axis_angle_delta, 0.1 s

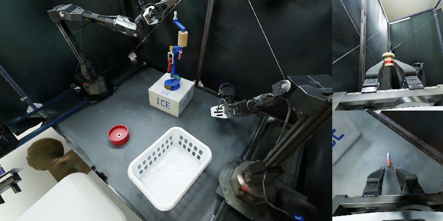R 277 -218 27, 51 46 -73, 66 -75 0, 23. L 247 74 496, 26 -74 61, -95 -32 1, 23. Camera -345 -354 654, 54 42 -73, 62 -79 0

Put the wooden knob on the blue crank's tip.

right position: -0.3 -0.1 0.1; rotation: 0.66 -0.75 0.06 7.6; gripper: 2.4
left position: -1.9 -1.0 1.4; rotation: -0.73 -0.41 -0.55 7.8; gripper: 0.0
